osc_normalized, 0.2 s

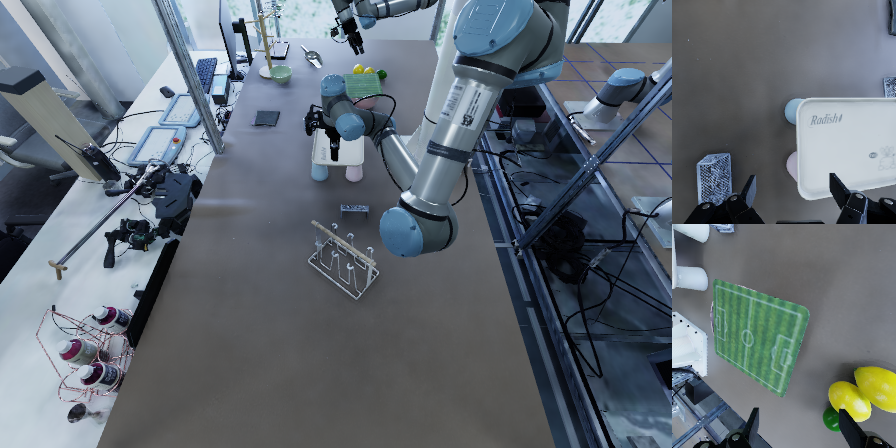R 316 -595 183, -44 33 -84, 28 -84 -47, 88. L 417 210 206, -1 -20 -98, -2 -98 20, 88. Camera 376 1125 1004, 3 -58 -81, -100 -4 -1

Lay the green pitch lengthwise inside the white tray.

[-0.001, 0.001, -0.036, 0.183, 0.001, -0.096, -0.06, 0.000, 0.000, 0.000, 0.000, 0.000, 0.000, -1.00]
